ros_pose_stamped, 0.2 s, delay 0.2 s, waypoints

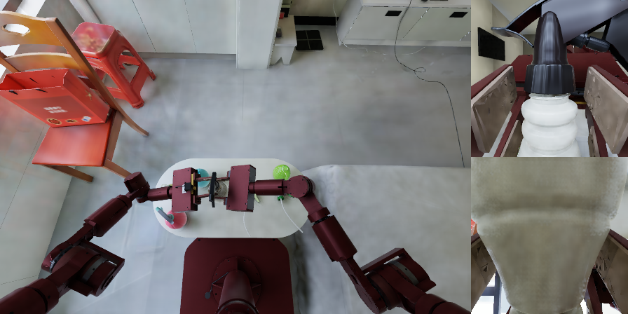R 398 71 311, 9 84 -54, -99 10 0, 56. L 397 79 363, 6 -93 36, -100 -7 0, 44. Base. Head 0 70. Camera 271 1 977, 35 0 -94, 0 -100 0
right_pose: {position: {x: 0.3980, y: 0.0709, z: 0.3106}, orientation: {x: -0.586, y: 0.651, z: 0.324, w: 0.357}}
right_gripper: {position: 0.0555}
left_pose: {position: {x: 0.3969, y: 0.0786, z: 0.3631}, orientation: {x: 0.412, y: -0.388, z: 0.603, w: 0.562}}
left_gripper: {position: 0.0441}
base: {forward: 0.0000, left: 0.0000, turn_left: 0.000}
head: {pan: 0.000, tilt: 1.221}

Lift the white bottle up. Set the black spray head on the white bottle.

right_pose: {position: {x: 0.4003, y: 0.0738, z: 0.3135}, orientation: {x: -0.587, y: 0.650, z: 0.323, w: 0.359}}
right_gripper: {position: 0.0158}
left_pose: {position: {x: 0.3970, y: 0.1286, z: 0.3731}, orientation: {x: 0.415, y: -0.388, z: 0.601, w: 0.562}}
left_gripper: {position: 0.0439}
base: {forward: 0.0000, left: 0.0000, turn_left: -0.001}
head: {pan: 0.000, tilt: 1.218}
